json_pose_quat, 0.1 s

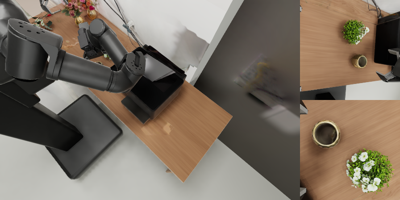R 265 -44 145, 23 18 -96, 87 -47 12, 106. L 285 289 258, 5 -59 -81, -100 -9 0, 107. Camera 12 -648 863, 33 27 -90, 69 -72 4
{"right": {"position": [0.265, -0.044, 0.145], "rotation": [0.016, -0.845, -0.515, -0.147], "gripper": 0.106}, "left": {"position": [0.285, 0.289, 0.258], "rotation": [0.209, 0.701, -0.642, 0.229], "gripper": 0.107}}

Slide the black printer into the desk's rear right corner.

{"right": {"position": [0.299, -0.060, 0.146], "rotation": [-0.030, -0.817, -0.566, -0.109], "gripper": 0.107}}
